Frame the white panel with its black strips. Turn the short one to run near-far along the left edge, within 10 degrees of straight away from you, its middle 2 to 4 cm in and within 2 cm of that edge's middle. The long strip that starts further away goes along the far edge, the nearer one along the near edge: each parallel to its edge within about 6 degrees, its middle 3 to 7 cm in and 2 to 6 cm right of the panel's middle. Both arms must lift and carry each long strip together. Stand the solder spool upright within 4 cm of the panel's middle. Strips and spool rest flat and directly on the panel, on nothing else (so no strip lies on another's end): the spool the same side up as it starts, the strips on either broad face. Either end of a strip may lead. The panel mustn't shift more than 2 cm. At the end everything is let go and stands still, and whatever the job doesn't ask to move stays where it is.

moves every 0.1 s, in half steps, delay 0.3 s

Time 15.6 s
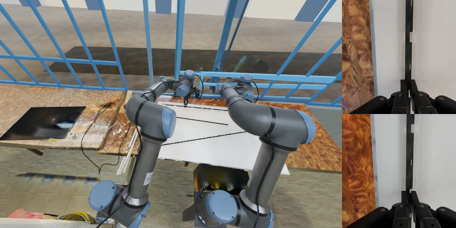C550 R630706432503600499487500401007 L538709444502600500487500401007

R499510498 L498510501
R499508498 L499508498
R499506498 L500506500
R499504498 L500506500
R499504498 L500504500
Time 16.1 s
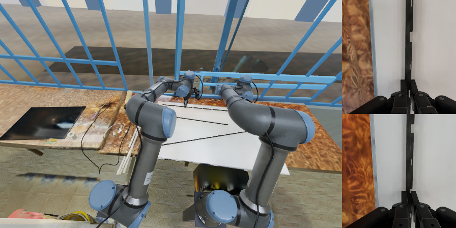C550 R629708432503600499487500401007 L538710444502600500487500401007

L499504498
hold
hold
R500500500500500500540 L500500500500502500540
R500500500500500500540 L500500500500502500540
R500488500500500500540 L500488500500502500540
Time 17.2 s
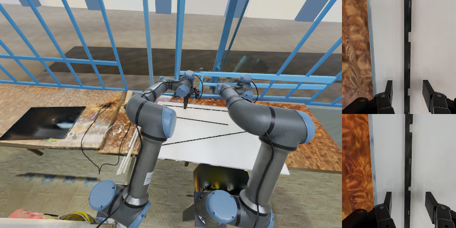C550 R629706432502600499487499401049 L538708444502600499487499401049

R501474502 L498472501
R501486502 L500484500
R502494503 L500492500
R503494501 L500494500
R503494501 L500494500
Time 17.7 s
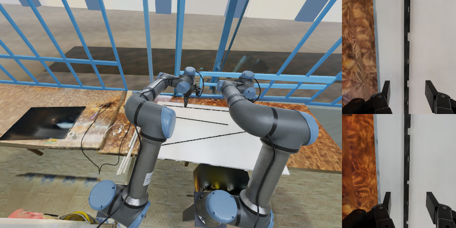C550 R629700432503600499487500401049 L538702444502600499487500401049

R503496501 L500494500
L500496500
hold
hold
hold
R501500487500498500500
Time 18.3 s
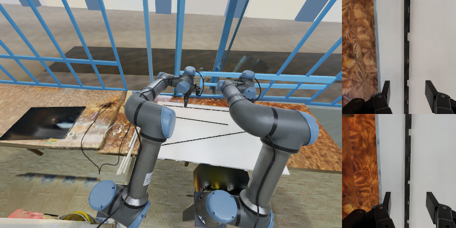C550 R629699432503600500487500401049 L538702444503600500487500401049

R509500451500492500500
R515502404498482501500
R521504357498474501500
R516510329500470500500
R511514318500470500500
R504520325500472500500
R500518354500476500500
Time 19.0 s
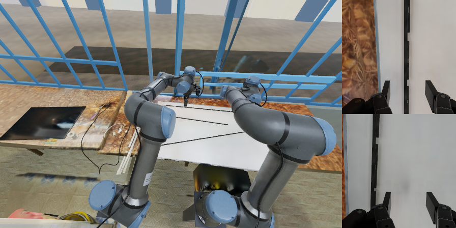C550 R632700414503600499499499400049 L538702444502600500487500401049

R497514401501484502500
R497506456500492500500
R500502488
hold
hold
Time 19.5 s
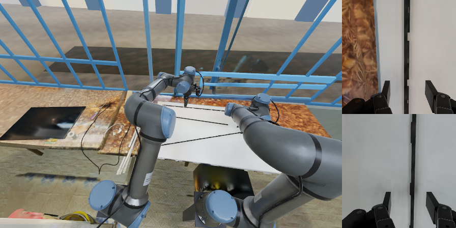C550 R633704381503600500517499401049 L538702444502600500487500401049

hold
L503500491
L513498465500496500500
L525496426500490500500
L536496383500484500500
L537498349500482500500
L532502323500480500500
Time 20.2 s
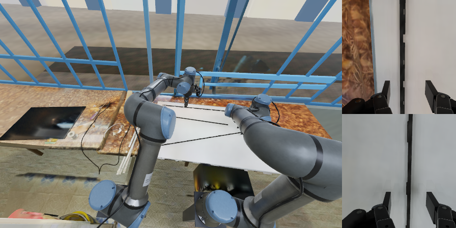C550 R633704381503600499517499402049 L539701440502600500488500401049

L523506305500478500500
L510512297498478501500
L497514299500478500500
L485518314500480500500
L480518338500484500500
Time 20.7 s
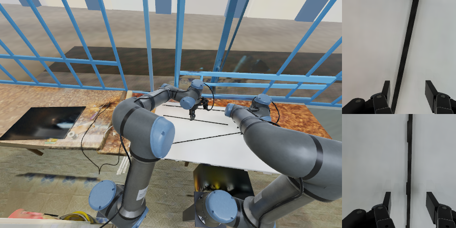C550 R633704381503600499517499402049 L545702404502600500503500400049

L481518376500488500500
L486512421500492500500
L494506466
L499502491
hold
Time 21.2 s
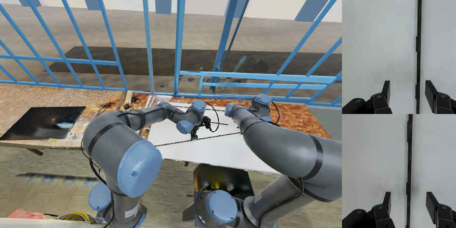C550 R633704381503600499517499402049 L542706365502600500517500401049

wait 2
R500504500 L500506500
R500508500 L500508500
R500510500 L500510500
R499510498 L500510500
R499510498 L502510499
R500510500 L501510497
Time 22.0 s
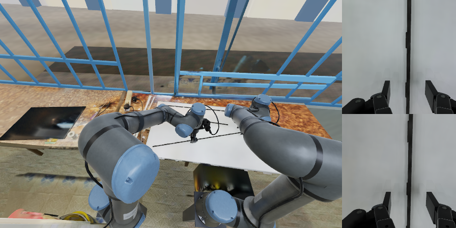C550 R633704381503600500517499402049 L542706364502600500517500402049

R500508500 L499510498
R500508500 L499510498
R500508500 L500508500
R500508500 L500508500
R499508498 L500508500
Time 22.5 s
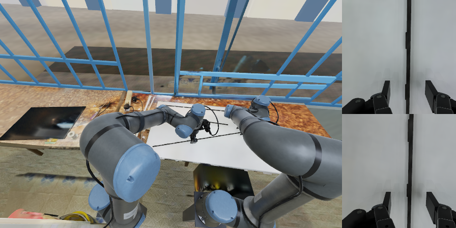C550 R633706381503600500517499402049 L542708364502600500517500402049

R499508498 L500510500
R500508500 L499508498
R500508500 L499508498
R500508500 L499508498
R502508499 L500508500
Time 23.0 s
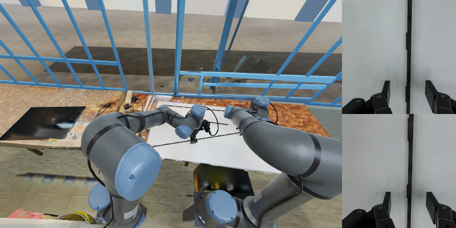C550 R633707380503600500517499402049 L542709364502600500517500402049

R502506499 L500506500
R501504497
hold
hold
hold
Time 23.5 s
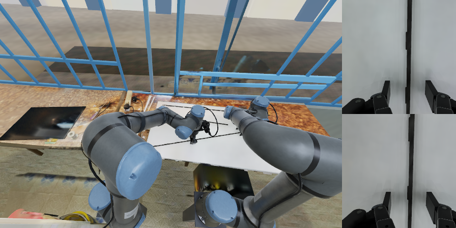C550 R633708380503600500517499402049 L542710364502600500517500402049

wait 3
R500500500500500500460 L500500500500500500460
R500500500500500500460 L500500500500500500460
R500500500500500500460 L500500500499500498460
R500500500500500500470 L500500500499500498467
R500500500500500500486 L500500500500500500482
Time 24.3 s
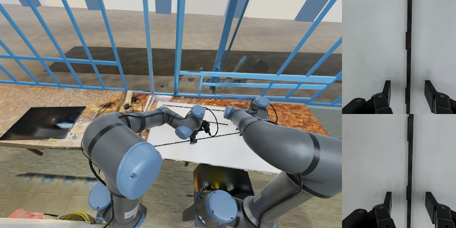C550 R633708380503600499517499402039 L542710364502600500517500402040

R500500500500500500492 L500500500500500500492
R500500500500500500493 L500500500500500500492
R500500500500500500493 L500500500500500500492
hold
hold
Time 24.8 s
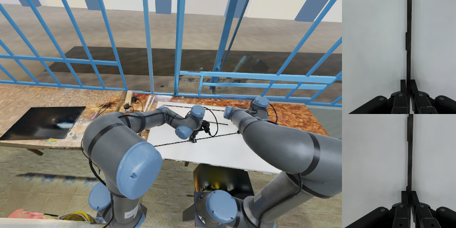C550 R633708380503600500517499402007 L542710364502600500517499402007

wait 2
R500488500 L500488500
R500476500 L500476500
R500466500 L500466500
R501464502 L500464500
R501464502 L500464500
R501476502 L501476502
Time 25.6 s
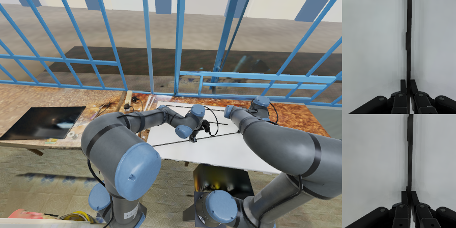C550 R633706380503600499517499402007 L542708364502600500517499402007

R501488502 L500488500
hold
hold
hold
hold
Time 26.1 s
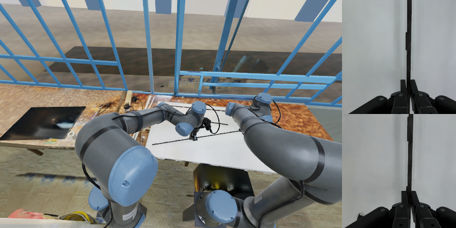C550 R633701380503600499517499402007 L542703364502600500517499402007

R502494499 L500496500
R501492497 L499494498
R500488486500502500493 L500490493500502500492
R501486476500504500493 L500488488
R501486468 L497486485500506500492
R500488471500504500493 L497486485
R500490471500506500493 L497488485500506500492
R501490468500506500493 L499490484
R501492466500506500493 L499492484500506500492
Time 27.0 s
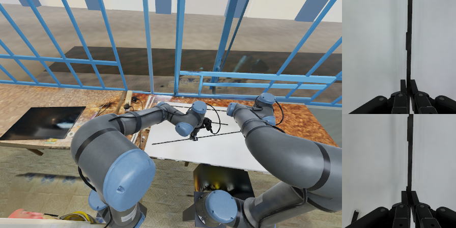C550 R633698376503600500516499401007 L542700362502600500516500401007

R501492466 L499492484
R500494467500506500493 L497494485500506500492
R500496467 L498494482500506500492
R500496467498506501493 L498496482500506500492
R500496467498506501493 L499496484500506500492
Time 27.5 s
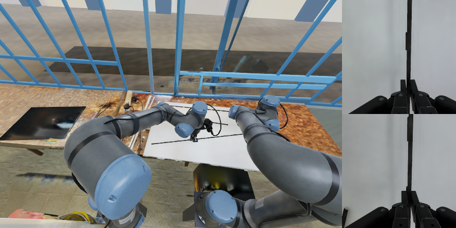C550 R633696370503600500512500401007 L541698359503600500512500401007

R500496467500506500493 L497496485
R499498465500506500493 L499496484498506501492
R501498466 L500496481
R500498467500506500493 L499498484500506500492
R500498467 L499498484502506499492
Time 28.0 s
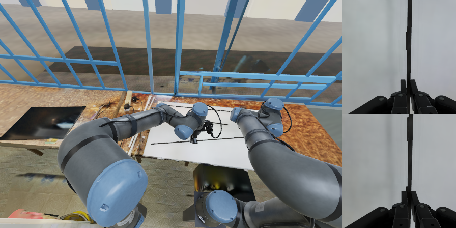C550 R633695362503600500507499400007 L541697355503600500508500400007

R500498467500506500493 L499498484500506500492
R501500466500506500493 L501498483500506500492
R500500467498506501493 L499498484
R500500467500506500493 L499500484500506500492
R500500467 L499500484
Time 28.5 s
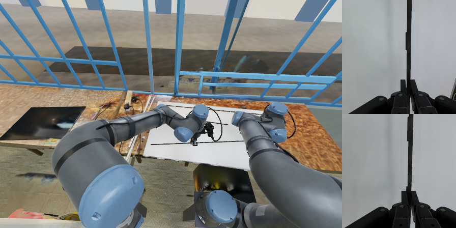C550 R633694354503600500503500400007 L541696351502600500503500400007

R499502465500506500493 L499500484500506500492
R500502467 L499500484500506500492
R500502467500506500493 L499500484500506500492
R499502465500506500493 L499502484500506500492
R499504465500506500493 L499504484
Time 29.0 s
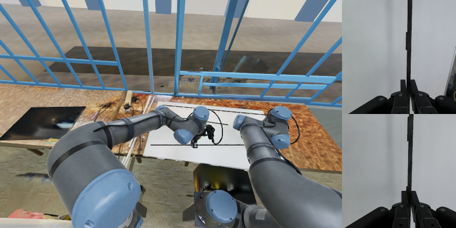C550 R633694348503600500500500400007 L541696348502600500500500400007

R500504467 L499504484500506500492
R500506467500504500493 L501504483
R498506468500506500493 L499504484500506500492
R499506465500506500493 L499506484500506500492
R498506468500506500493 L500506486500506500492
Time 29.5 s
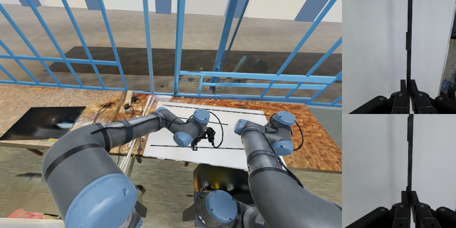C550 R633694340503600500496500400007 L541696344502600500496500400007

R500510467 L502510484500506500492
R499512469500506500493 L500512486
R499514469 L500514486500506500492
R497514471498506501493 L500512486
R498510479 L501510490
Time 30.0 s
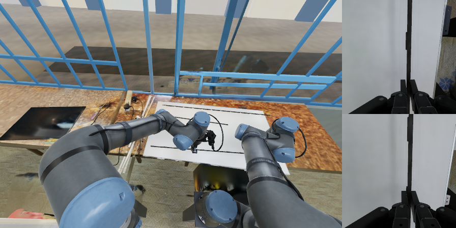C550 R633695333503600500492500400007 L541698341502600500492500400007

R499512484 L500512493
R498516487 L499516496500502500492
R497520485500502500493 L500520493
R498518487 L500520493
R500516488 L500518493500502500492
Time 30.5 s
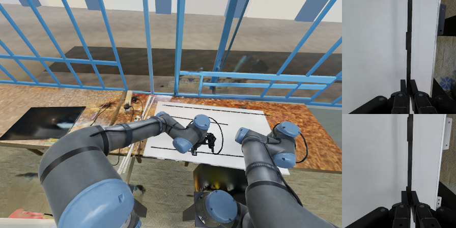C550 R633698328503600499489500401007 L541700339503600500489500401007

R500514488 L501516494
R499512491500502500493 L499514496
R498512494 L499514498
R498514497 L499514498
R498514497 L499514498
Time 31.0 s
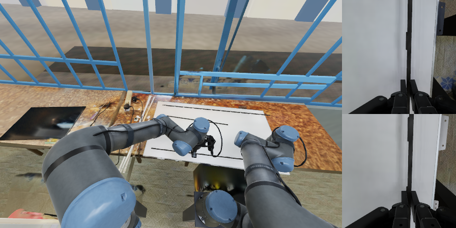C550 R633701326503600500488500401007 L541703337503600500488500401007

R498514497 L499514498500502500492
R499512498 L499512498
R501512497 L500512500
R501510497 L499510498
R499508496 L499510498
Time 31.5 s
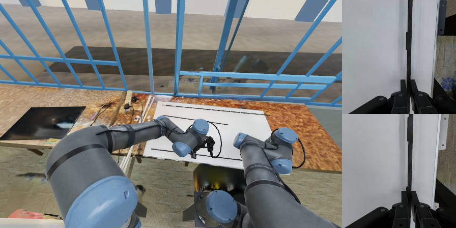C550 R633704325503600500487500401007 L541706337503600500488500401007

R499508498 L499510498
R499508498 L499510498
R499508498 L499510498
R499508498 L499508498
R499508498 L500508500
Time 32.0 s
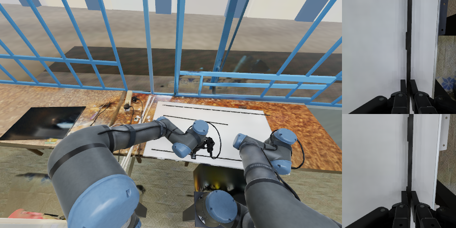C550 R633705325503600500487500401007 L541707337503600500487501401007

R499508498 L500510500
R498508497 L499510498
R498508497 L499510498
R499508498 L499508498
R499508498 L500508500
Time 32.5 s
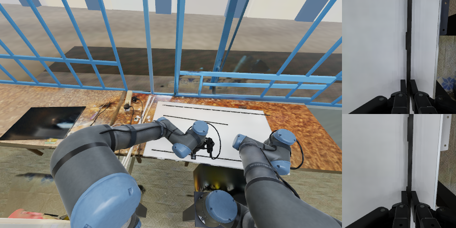C550 R633706325503600500487500401007 L541708337503600500487500401007

R499508498 L500506500
R499506498 L499504498
R499504498
hold
hold
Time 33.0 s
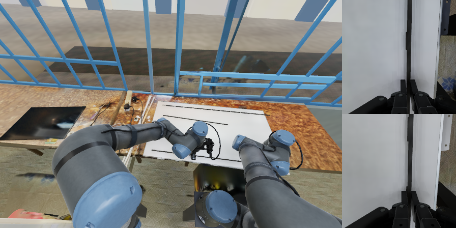C550 R633707325503600500487500401007 L541710337503600500487500401007

hold
R499500498500500500540 L500502500498500501540
R500500500500500500540 L500502500500500500540
R500488500500500500540 L501488502500500500540
R500476500500500500528 L501474502500500500530
R500464500500500500515 L501464502500500500519
R501464502 L501464502500500500507
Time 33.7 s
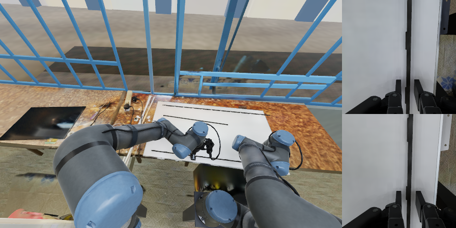C550 R633708324503600499487500401034 L541710337503600500487500401031

R501464502 L501464502
R499466503 L501464502
R498478501 L501476502
R498490501 L501488502
hold
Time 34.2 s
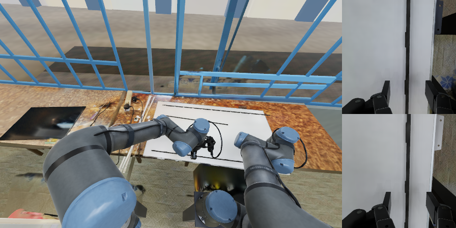C550 R633701324503600499487500401049 L541703337502600499487500401049

hold
L508496516
L524494558
L545492619500504500500
L559496677
L560504714500506500500
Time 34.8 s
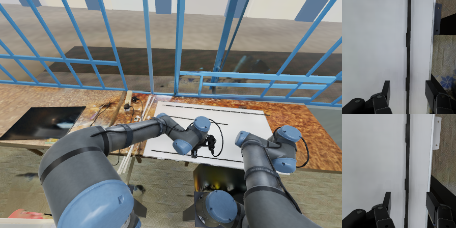C550 R633699324503600499487500401049 L542701338502600500487500401049

L550516733
L534526729500506500500
L518532709
L504534665498504501500
L498526606
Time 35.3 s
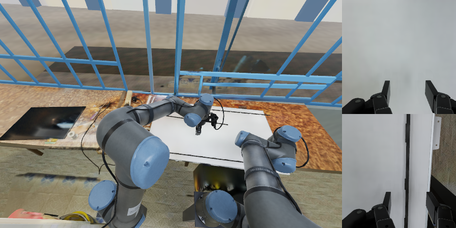C550 R633699324503600499487500401049 L554701381503600500484501401049

L499514546
L499506510
hold
L500504500
hold
